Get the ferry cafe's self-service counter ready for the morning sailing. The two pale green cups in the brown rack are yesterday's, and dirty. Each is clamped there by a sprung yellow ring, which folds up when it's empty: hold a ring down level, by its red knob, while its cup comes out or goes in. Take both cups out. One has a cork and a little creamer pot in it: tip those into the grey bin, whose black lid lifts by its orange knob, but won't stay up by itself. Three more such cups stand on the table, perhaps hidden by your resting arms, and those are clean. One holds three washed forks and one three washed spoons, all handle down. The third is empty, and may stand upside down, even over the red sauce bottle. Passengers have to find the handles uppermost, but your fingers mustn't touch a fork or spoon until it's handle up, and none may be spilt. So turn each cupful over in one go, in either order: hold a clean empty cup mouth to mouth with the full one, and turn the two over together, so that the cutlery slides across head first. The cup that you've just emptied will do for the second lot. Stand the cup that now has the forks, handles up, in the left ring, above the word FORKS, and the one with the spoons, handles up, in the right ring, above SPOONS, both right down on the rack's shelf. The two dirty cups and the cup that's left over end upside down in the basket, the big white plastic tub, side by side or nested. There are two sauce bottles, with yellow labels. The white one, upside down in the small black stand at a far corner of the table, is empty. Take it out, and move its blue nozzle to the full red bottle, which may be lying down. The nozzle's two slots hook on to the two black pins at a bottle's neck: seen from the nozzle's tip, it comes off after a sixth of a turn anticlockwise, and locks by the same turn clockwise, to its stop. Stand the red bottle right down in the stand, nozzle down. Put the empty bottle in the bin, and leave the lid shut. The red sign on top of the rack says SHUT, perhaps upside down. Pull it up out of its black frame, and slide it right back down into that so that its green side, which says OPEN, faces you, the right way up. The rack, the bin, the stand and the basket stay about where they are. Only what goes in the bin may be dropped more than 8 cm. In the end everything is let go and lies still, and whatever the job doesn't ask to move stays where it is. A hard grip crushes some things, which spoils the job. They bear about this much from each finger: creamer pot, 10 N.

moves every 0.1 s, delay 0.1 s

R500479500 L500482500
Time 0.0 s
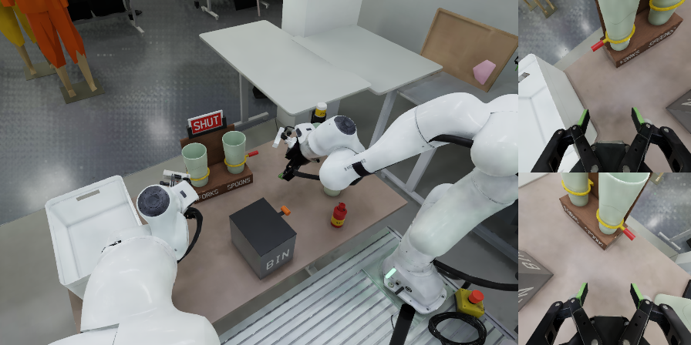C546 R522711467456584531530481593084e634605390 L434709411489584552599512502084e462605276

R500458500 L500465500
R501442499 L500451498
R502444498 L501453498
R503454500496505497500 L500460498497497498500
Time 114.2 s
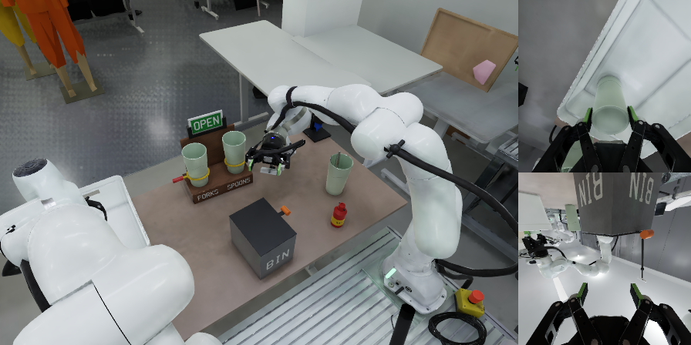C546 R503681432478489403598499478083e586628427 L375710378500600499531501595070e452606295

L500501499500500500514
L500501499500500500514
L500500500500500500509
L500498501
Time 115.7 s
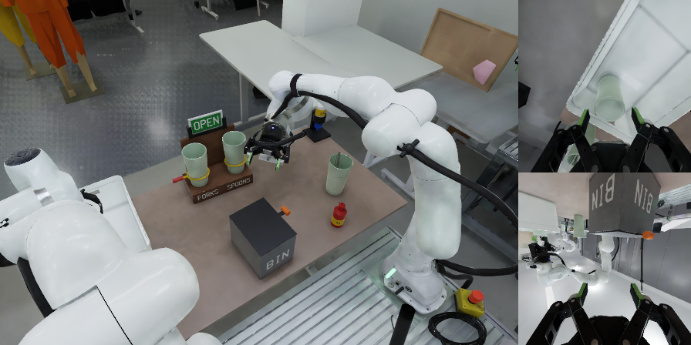C546 R502677433477510403597509478083e591622422 L375700378500600500533500595084e455606293

R497497502512500501500 L503482503504507498500
R497493503516500503500 L505482507507512497500
R496486502521500503500 L507478511508513497500
R497487501520500502500 L509480514508514497500
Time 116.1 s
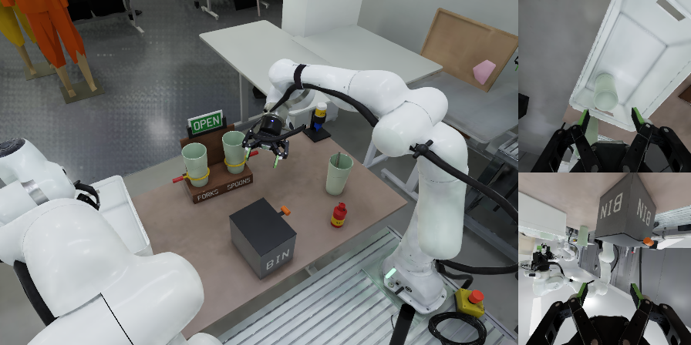C546 R500674434476530408597517480083e596617418 L376691380503600507544493590084e456606291

R496493503519500502500 L513489521508514497500
R495491502519500502500 L511492522508513497500
R494489503519499502500 L511496523508513497500
R495488503519499502500 L511497525508513497500
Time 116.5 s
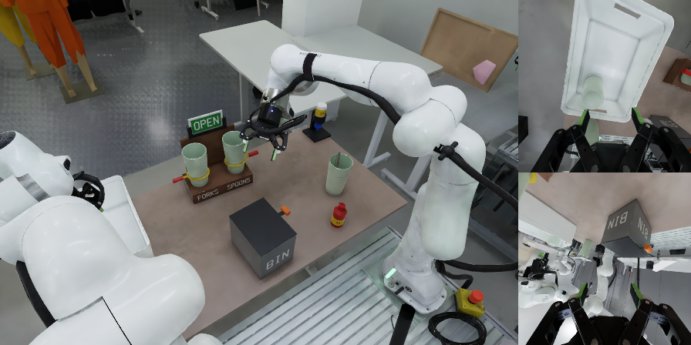C546 R498669435474554420596526486083e604612412 L381686388509598516561482577084e456605291

R493489503519499502500 L510500524508513497500
R493489503519499502500 L510500524509513497500
R492488502519499501500 L510502523509513496500
R491488503519499501500 L510503523508513497500
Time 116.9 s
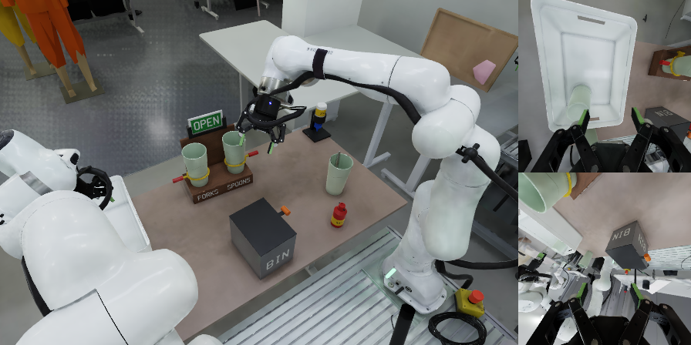C546 R495662437473576441595532498083e611609407 L386687399519595526575469558084e453606294

R488490502520498501500 L509503524508513497500
R487491502520498501500 L509503525508513497500
R484498501519498502500 L509504524509513497500
R483504501519498502500 L509504523509513496500
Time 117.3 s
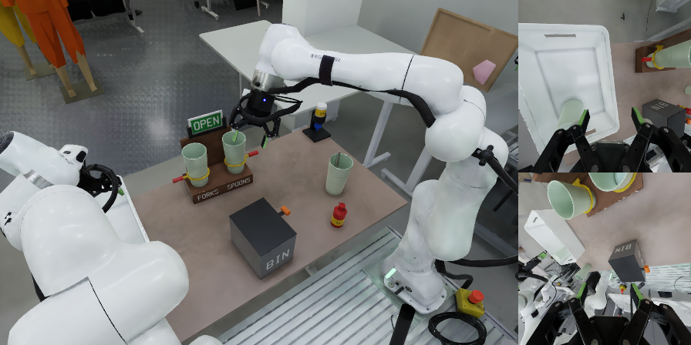C546 R490659437472588461594534509083e614608404 L390688408527591531583462541084e449607298

R485512501519498501500 L509504523509513496500
R486516501519498501500 L507505523508513497500
R488519502519497502500 L507505524508513497500
R489520503519497503500 L508505524508513497500
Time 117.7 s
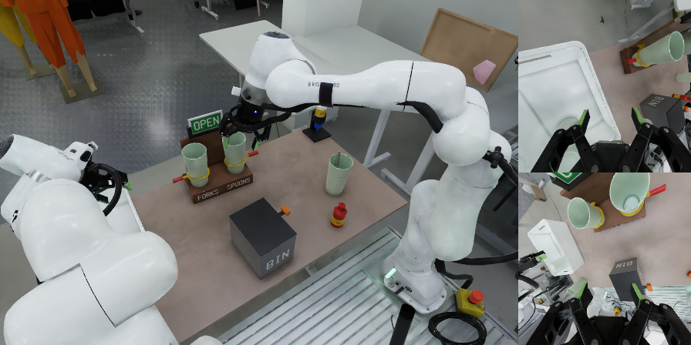C546 R483663438471595486592532522083e615607402 L393691418538586535587454519084e443609303

R489521503519497503500 L508505523509513497500
R490522503519497502500 L508506523509513497500
R489524505519497502500 L508507523509513496500
R489524505518496503500 L506507523508513496500
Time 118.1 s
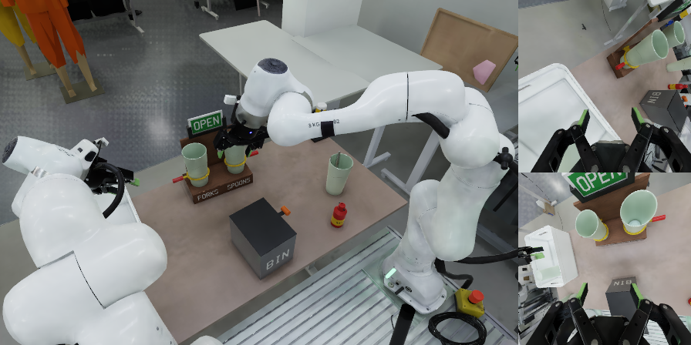C546 R478672439467594512589527536083e616607400 L397694427548579537586450496084e437613310

R488526507518496503500 L506507523508513497500
R488527508519496503500 L507506523509512497500
R486529508519495504500 L507506522509512496500
R486530509518495504500 L507507521509513496500
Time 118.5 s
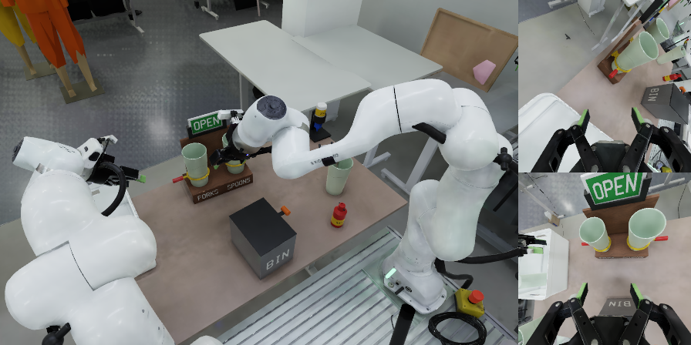C546 R473682441461586534585519549083e614607399 L401698437559573536581448473084e429620319

R485530512517495505500 L507508521509513497500
R483529512517495505500 L508508522509512497500
R483529513515495505500 L509509520509512497500
R483528515514496505500 L509509520509513497500
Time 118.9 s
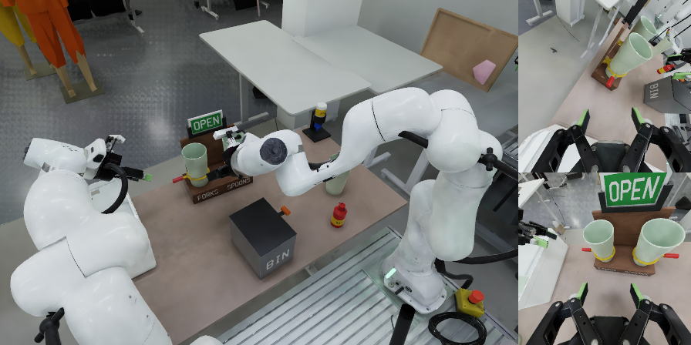C546 R466697445451571551578509561083e605610400 L405703446569565531570450449084e422630327

R481526516513496505500 L511510518508513497500
R481525516513496505500 L512510517508513497500
R487514510507498503500 L506505510505507498500
R488510511505498503500 L505504507505506499500
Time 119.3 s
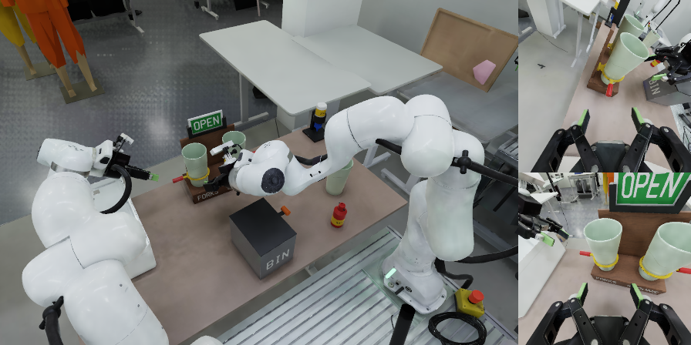C546 R460707450445560558574504567083e594615401 L410708453577558526558453434084e417640334

R487508512506498503500 L508503505506508499500
R486516514506498503500 L511507508505508498500
R490511508504499502500 L504506507503504499500
R492501507503499502500 L503502503503503500500
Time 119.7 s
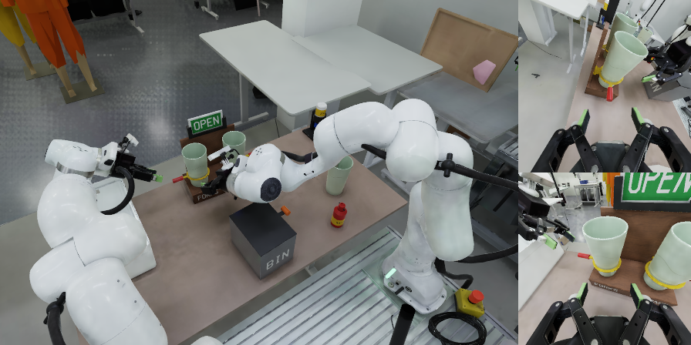C546 R456711453442554560572502569083e589618401 L413710455580556522551456426084e415645337

R493500509503499501500 L505499501503504500500
R491503510503499501500 L506503502503504499500
R491504508 L504503503503503499500
R493502507502499502500 L503501502502503499500
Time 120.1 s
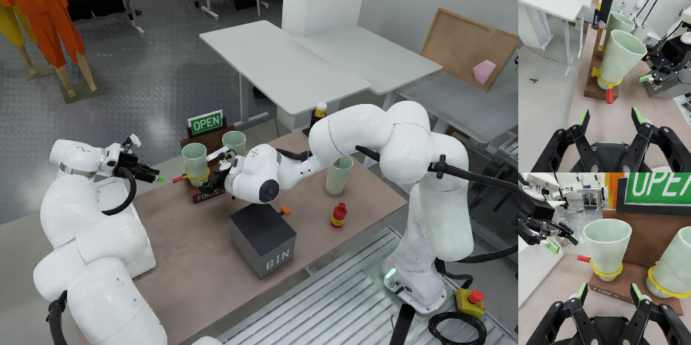C546 R454712456440551561571500570083e586619401 L415711455581555520547459422084e415648339

R494501507 L504500501502503499500
R494503508502500501500 L503502502502503500500
R493503507502500501500 L503503502502502500500
R495502505 L502500502
